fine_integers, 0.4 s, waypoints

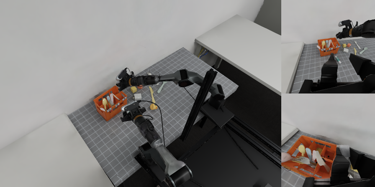R 486 151 180, 74 29 -60, 36 -93 0, 27. L 220 259 281, 86 -18 -47, -21 -98 1, 49. Camera -286 585 1197, 47 -39 -79, -63 -78 0
48568,15063,17961,-26318,-4996,-13078,2692,22021,25890,28115,25917,-2641,15450,4875

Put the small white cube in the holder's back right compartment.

48513,18967,16461,-25900,-5110,-13607,0,22071,25889,28119,25926,-2703,15303,4906
